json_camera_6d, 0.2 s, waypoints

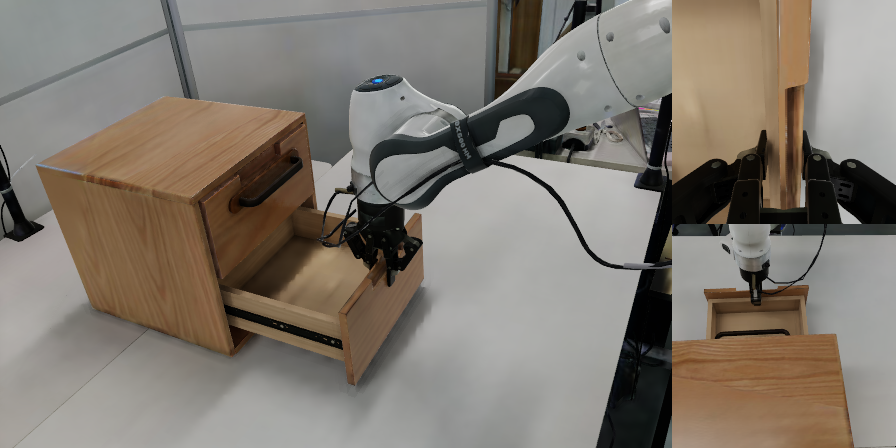R 79 88 1040, 6 83 55, 88 22 -43, 28. Camera 765, -9 -84 -53
{"arm": {"position": [0.079, 0.088, 1.040], "rotation": [0.479, -0.507, 0.717, 0.876, 0.223, -0.427], "gripper": 0.028}}

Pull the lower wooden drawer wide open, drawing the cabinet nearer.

{"arm": {"position": [0.083, 0.086, 1.037], "rotation": [0.479, -0.507, 0.716, 0.876, 0.223, -0.428], "gripper": 0.000}}
